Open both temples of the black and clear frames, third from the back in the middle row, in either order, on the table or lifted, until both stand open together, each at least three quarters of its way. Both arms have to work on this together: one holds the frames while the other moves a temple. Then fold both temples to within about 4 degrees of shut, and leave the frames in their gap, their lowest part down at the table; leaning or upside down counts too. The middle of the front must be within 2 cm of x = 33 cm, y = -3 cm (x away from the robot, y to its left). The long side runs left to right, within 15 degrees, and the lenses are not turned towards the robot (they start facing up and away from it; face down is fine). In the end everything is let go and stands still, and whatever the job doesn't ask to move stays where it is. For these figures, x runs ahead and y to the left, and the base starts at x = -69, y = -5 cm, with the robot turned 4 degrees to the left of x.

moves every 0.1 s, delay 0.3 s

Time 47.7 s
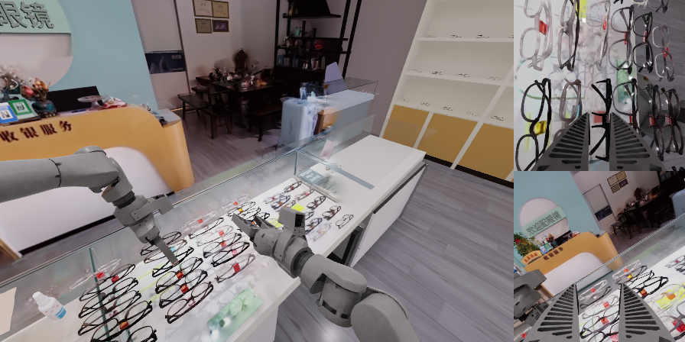C533 R488621366446527580579549537074e558608219 L426658356534593490561469427034e391531297 E500533

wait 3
L498495501
L496490501
L493483501
L492478501
L494469504503500499500
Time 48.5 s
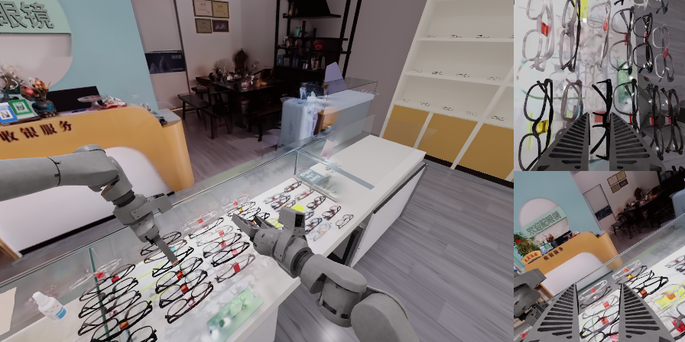C533 R488621366446527580579549537074e558608219 L425657357534594490562470427034e390530296 E500533

L497463505505500499500
L502462505508499499500
L507465505510498499500
L506475502509498499500
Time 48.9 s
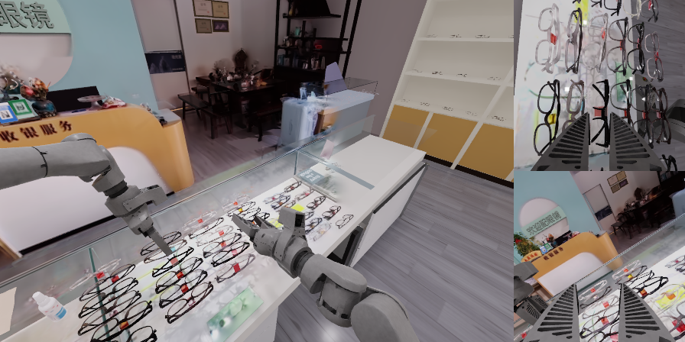C533 R488621366446527580579549537074e558608219 L423648357535593492561471426034e388526293 E500533

L504483501506499499500
L502492500
L501497500
hold
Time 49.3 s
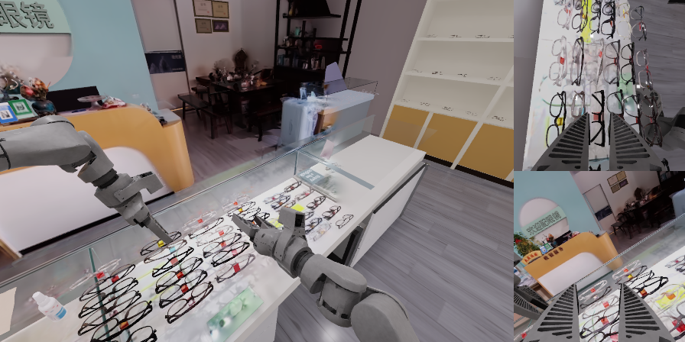C533 R488621366446527580579549537074e558608219 L425636359536593504562479424034e382522283 E500533

hold
hold
hold
hold
